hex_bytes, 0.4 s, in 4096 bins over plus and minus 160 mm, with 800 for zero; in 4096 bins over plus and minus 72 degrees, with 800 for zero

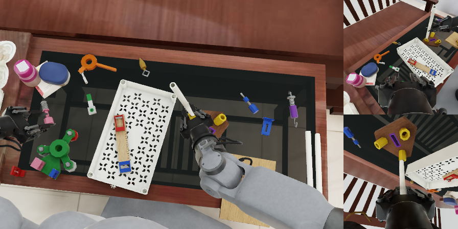R 43 1053 342, -24 59 77, -87 22 -44, 16. L -320 953 272, 44 82 36, 63 0 -78, 34. Camera 1193, 0 96 29, 100 0 0

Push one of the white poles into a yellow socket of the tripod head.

80380382B7F2823807FFF8008008008008008009BF
